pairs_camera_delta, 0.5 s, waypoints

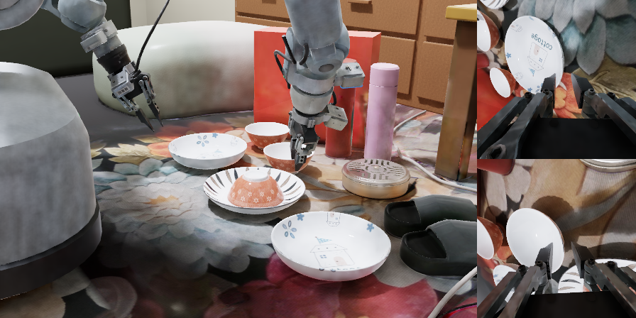R 121 6 1107, -8 70 71, 18 71 -68, 29. L -188 -78 1194, 48 82 30, -88 46 14, 23. Camera 444, 0 -93 -36

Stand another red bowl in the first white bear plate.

R: position x=+0 y=+1 z=-1 rotation rx=-0.2 ry=+0.0 rz=+0.4 grip=-29 | L: grip=+1
